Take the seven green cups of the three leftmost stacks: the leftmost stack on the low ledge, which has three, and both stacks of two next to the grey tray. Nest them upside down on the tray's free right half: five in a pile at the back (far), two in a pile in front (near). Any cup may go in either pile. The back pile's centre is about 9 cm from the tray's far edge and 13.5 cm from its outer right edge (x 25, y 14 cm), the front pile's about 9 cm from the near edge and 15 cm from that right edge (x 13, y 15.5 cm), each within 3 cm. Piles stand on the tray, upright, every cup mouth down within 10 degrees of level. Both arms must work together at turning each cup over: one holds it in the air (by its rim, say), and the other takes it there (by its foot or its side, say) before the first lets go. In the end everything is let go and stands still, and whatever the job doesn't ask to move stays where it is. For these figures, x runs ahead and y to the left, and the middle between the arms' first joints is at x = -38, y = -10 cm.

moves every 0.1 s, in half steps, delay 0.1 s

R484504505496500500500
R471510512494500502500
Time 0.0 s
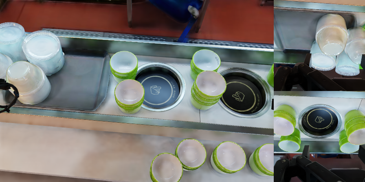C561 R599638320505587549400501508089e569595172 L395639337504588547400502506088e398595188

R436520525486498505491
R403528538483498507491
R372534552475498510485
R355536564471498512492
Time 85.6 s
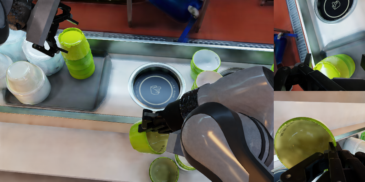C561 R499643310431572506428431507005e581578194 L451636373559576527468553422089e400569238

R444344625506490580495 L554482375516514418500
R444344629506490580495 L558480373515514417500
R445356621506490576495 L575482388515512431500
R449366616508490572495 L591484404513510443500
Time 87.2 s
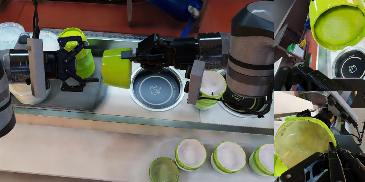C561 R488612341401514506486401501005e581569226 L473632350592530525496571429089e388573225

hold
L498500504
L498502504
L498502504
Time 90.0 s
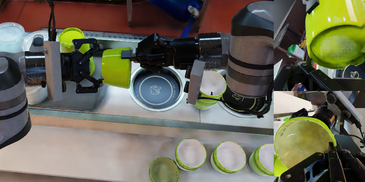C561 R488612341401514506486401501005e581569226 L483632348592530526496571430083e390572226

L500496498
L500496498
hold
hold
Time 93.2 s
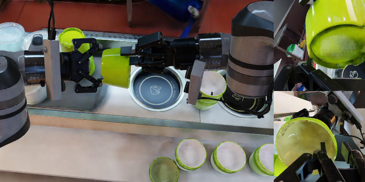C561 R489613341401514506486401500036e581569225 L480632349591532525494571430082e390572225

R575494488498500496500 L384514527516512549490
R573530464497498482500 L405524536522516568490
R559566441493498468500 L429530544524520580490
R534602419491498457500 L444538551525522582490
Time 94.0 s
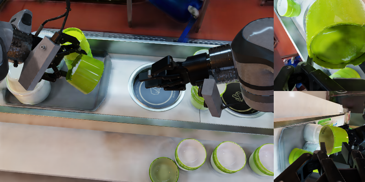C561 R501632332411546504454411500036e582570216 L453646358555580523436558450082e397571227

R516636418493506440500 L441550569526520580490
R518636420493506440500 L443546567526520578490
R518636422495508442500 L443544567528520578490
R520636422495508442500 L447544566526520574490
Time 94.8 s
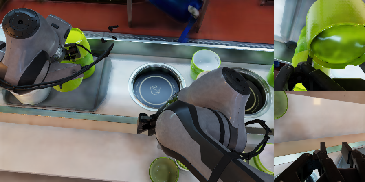C561 R503674309458591501409458502036e574572207 L432666373488591540404499473082e410569240

R523640432497508440500 L506606524504504498490
R521640434495506440500 L512604521503502492490
R519640436495506440500 L516602521504502494490
R517628442494506446500 L518590519506502496490
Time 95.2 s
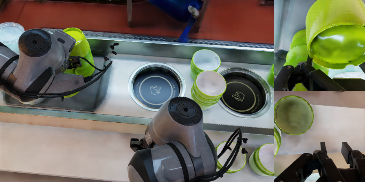C561 R506694299490599502401489503036e568572210 L429682375487591540404498473082e410569251

R512616449494506454500 L521580516506504496490
R507590461493506466500 L527562512504504494490
R500568472494506476500 L529548508504504494490
R497540484493506489500 L529526508506504494490
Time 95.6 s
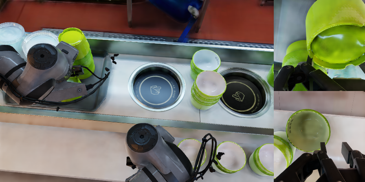C561 R508708292512599502401512503036e561571218 L429695376487591539404498473082e408570261

R495524490494506494500 L527508510506504496490
R496512494496506498500 L527496512506504496490
R498506496498506498500 L525490512506504496490
R500506496498506498500 L525488512506504496490
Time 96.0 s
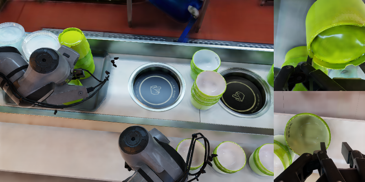C561 R507710292513599500401513503036e559571223 L429697376488591539404499473082e408570263

R502506496 L525488512506504498490
R502506496 L521490510
R502504496 L515492509
L506496506
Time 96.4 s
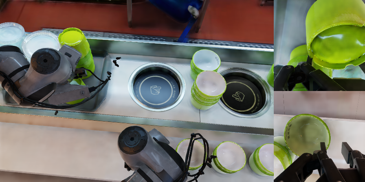C561 R507711291514599499401514505036e559571224 L432696377489590541403500475082e408570263

hold
hold
hold
hold
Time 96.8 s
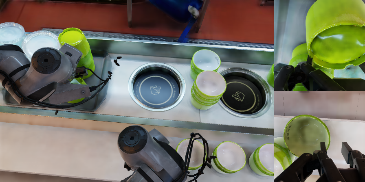C561 R507711291514599499401514506036e559570225 L432695377489590542403500475082e408570264

hold
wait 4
R504520500
R506540502
R508562499
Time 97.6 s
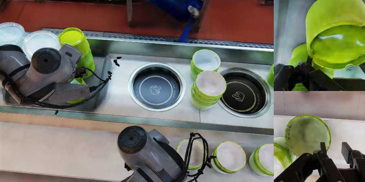C561 R508712291516599499401516505036e559570227 L432696377490590542403500475082e408570264

R504580500
R502584496496500506500
R497580488495502510500
R489564485493502513500
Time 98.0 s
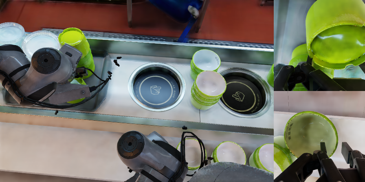C561 R511721293519598502402519505036e560571240 L432696377490590542403500475082e408570264

R486548481493502513500
R487530483495502510500
R487516489499502508500
R487508493500500506464 L500500500500500500514
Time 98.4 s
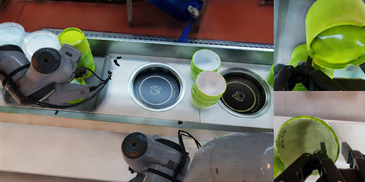C561 R511726291516599498402517506036e562572251 L432695377490590542403500475082e408570264

R490506497500500506464 L500500500500500500507
R490504497500500506468 L500500500500500500507
R492506495500500504478
R496506494500500502487
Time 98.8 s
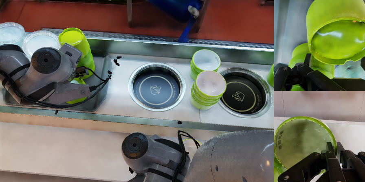C561 R510727292515599499401515506004e562572252 L432695378490590542403501475089e408570264

R499504492 L500502496
R499504492 L500502496
R499504492 L500502496
R499504492 L500502496
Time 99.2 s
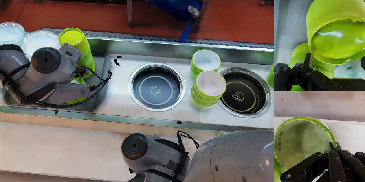C561 R509727292515599500401515506004e562572251 L432695378490590542403501475089e408570263

R501504492 L500502496
R501504492 L500502496
R501504492 L500502496
R495472492 L500474498
R489442493 L500446500
R480396498 L496410502
R483356511508494495496 L490380503
R479322516513492507496 L499368492497498490500
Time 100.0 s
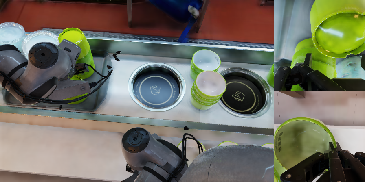C561 R505719290511599493401511508004e561571238 L433688379491591541404503474089e409570258

R473304514514492523496 L510368477492494477500
R473296510514494545496 L527388460485492457500
R476296506511494561496 L538406449479490443500
R480302500510494573496 L546416444479490433500
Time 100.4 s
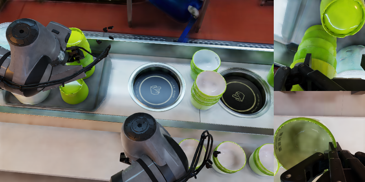C561 R499696294497600498400497508004e564572213 L435672377502592538406515468089e409569247

R485314493508494578496 L552420444478490430500
R486326499508494578496 L554416446478490428500
R483336507506492578496 L558412445480492425500
R481348534506492576496 L560408447480492425500
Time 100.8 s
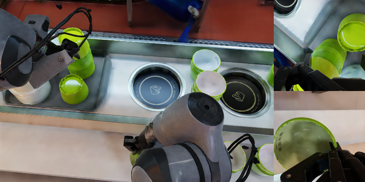C561 R495665298456590504411455508004e579577196 L442661368535589528423544455089e403569238

R481358558506492572496 L560406447482490423500
R478364578505492568496 L560404449482490423500
R471362593505492566496 L560404449484488423500
R464356603503492566496 L558406445484488423500
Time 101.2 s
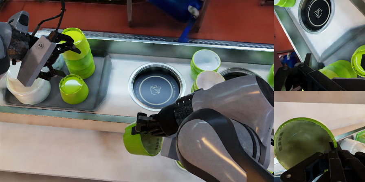C561 R495646309428569507431428506004e587577198 L450648362564574523448563442089e398570232

R461354611503492566496 L556408443484488423500
R459356616505492566496 L557414439486488425500
R459356620507492566496 L559420441486486425500
R461370613509492561496 L576440448491488439500
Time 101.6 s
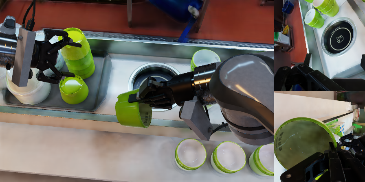C561 R492627324410543507457410506004e587573209 L459637356585548522479570432089e394571227

R465382609509492557496 L587458453494492452500
R469416589510492547496 L580476466500496470500
R474442570509494537496 L565490481505496484500
R477460544508494525496 L538494493507496493500
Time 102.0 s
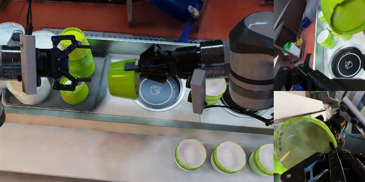C561 R490617338403522507479402505004e585570222 L471633350592532522494568427089e391572225

R480464524507494517496 L518494499508496497500
R483462509509496513496 L504494504508496497500
R486458503509496511496 L500492504508496497500
R488458501509496511496 L500492504508496497500
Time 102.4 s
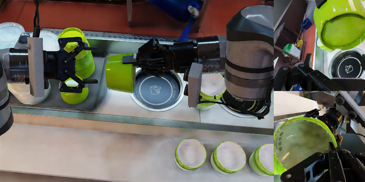C561 R489617341402519506481402505004e583569227 L473633349592532522494568427089e391572225

R490460501507496511496 L500492504508496497500
R492468501507498509496 L500494502508498497500
R496482500504498506496
R498492500
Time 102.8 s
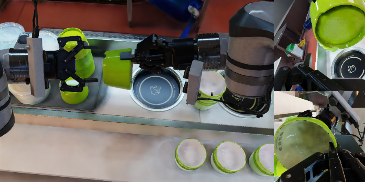C561 R488612341401514506486401501004e583569227 L473632350592530524496570429089e391572224

hold
hold
hold
hold
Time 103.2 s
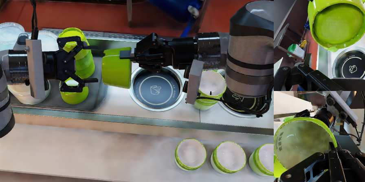C561 R487612341401514505486401501004e583569227 L473632350592530525496571430089e390573224

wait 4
L512504503
L522508504
L541512507
L553518510
L550510504
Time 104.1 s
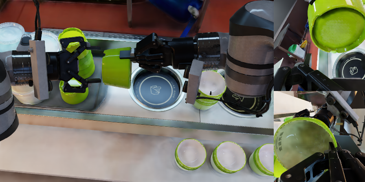C561 R487612341401514505486401501004e583569227 L477633349592529525497571430089e391572224

L544500500
L532488497
L524478496
L516480501
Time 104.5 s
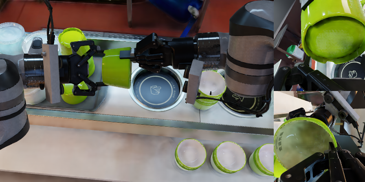C561 R487612341401514505486401501004e583569227 L482634348592530525496571430089e391572225

L512482501
L510484501
L508486501
L508486501
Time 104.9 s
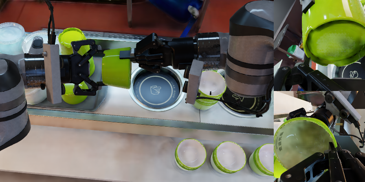C561 R487612341401514505486401501004e583569227 L482633347592530525496572431089e391572225

L508488501
L504492502496500500460
L502498504498498500460
L498502502498500500460
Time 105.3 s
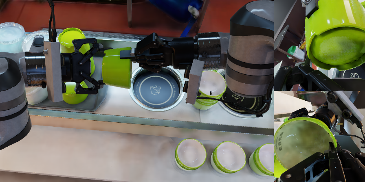C561 R488612341401514505486401501004e583569227 L484631347592529525496571430085e391572225

L500504500498500500460
L500504500498500500460
L500504500498500500460
L500502500
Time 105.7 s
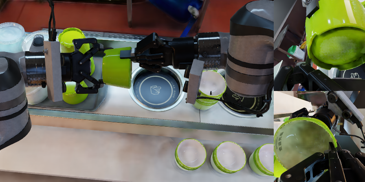C561 R488612341401514505486401501004e583569227 L484631347592529525496571430085e391572225

hold
hold
hold
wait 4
R498502500500500500532
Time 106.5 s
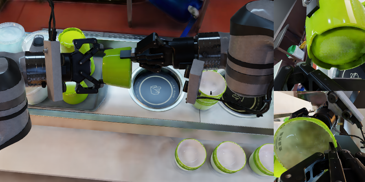C561 R488612341401514505486401501004e583569227 L484631348592530525497571429084e391572225

R498502500500500500532
R498502500500500500529
R500502500500502500519
R500502500500502500510
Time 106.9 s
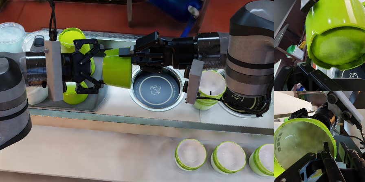C561 R487612341401514505486401501034e583569227 L484632347592530525497570429084e391572225

hold
hold
hold
hold
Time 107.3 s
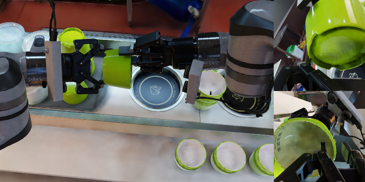C561 R487612341401514505486401501036e583569227 L484632347592530525496570429084e391572225

hold
hold
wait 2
R520498496 L460500505502502506490
R540496495 L425502510505502510490
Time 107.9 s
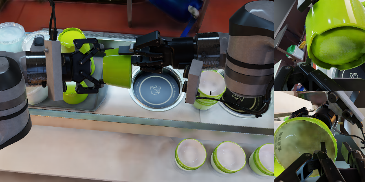C561 R487612341401514506486401501036e583569226 L483632348592531524495571429084e391572225

R581492483499500490500 L392510525511508531490
R618490468498498478500 L374516536514510547490
R634492439496496452500 L391530545517516567490
R631494413493496434500 L416542553518518579490
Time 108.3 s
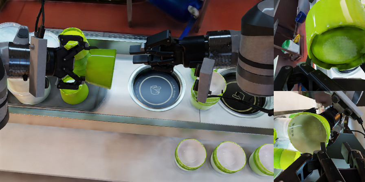C561 R499613341403524507476403501036e585570221 L466635352584549524474574437084e392572224

R616496400492498424500 L432554556519518583490
R602500400492498422500 L439564561519518581490
R580504419493500434500 L435570567519516581490
R565508441494500446500 L429572570518516579490
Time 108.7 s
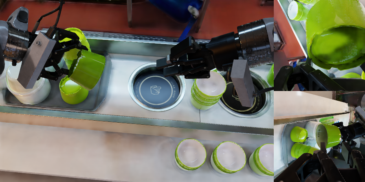C561 R514612328418556506443418501036e587573207 L455643359558578524438561451084e397571227

R545510466493500466500 L427570570520516579490
R533512483492500479500 L427568568520516579490
R523510492491500487500 L427566566520514579490
R520510494491500491500 L427564564520514577490
